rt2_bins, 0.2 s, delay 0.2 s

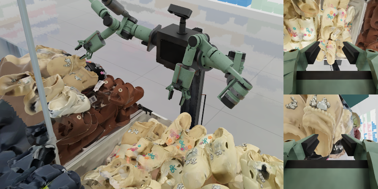R 447 -420 1352, 39 -68 -62, -9 -70 71, 54. L 388 289 1301, 19 -10 -98, 13 -98 13, 55. Camera 1489 1050 2248, -61 -55 -56, -67 74 0

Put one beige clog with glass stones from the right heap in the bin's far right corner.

0 128 124 124 128 128 128 65 128 128 128 128 128 128 67
